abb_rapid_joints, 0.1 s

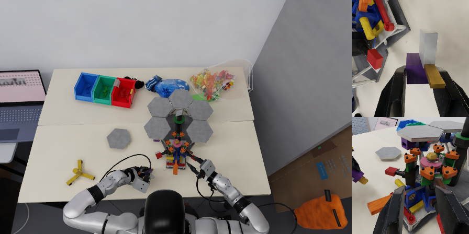R joints 3 -81 9 -33 69 -3 11, 271 -103 158, 66 74 -17, 75 -66 0, 31. L joints -63 93 -69 -36 -7 0 -32, 243 94 90, 36 -56 -75, -64 43 -63, 24. Camera -16 -21 1102, 47 -2 -88, -1 -100 1
T_ROB_R: MoveAbsJ [2.5,-81.0,9.3,-32.9,68.7,-2.9,11.3], vmax, fine, tool0;
T_ROB_R: g_MoveTo 31.4;
T_ROB_L: MoveAbsJ [-63.0,92.7,-68.7,-35.8,-7.3,0.1,-31.8], vmax, fine, tool0;
T_ROB_L: g_MoveTo 23.9;

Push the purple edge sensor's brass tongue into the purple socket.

T_ROB_R: MoveAbsJ [2.8,-81.0,9.7,-32.9,68.5,-3.0,11.4], vmax, fine, tool0;
T_ROB_R: g_MoveTo 31.1;
T_ROB_L: MoveAbsJ [-59.7,92.5,-68.5,-39.1,-12.3,-0.9,-20.8], vmax, fine, tool0;
T_ROB_L: g_MoveTo 0.0;
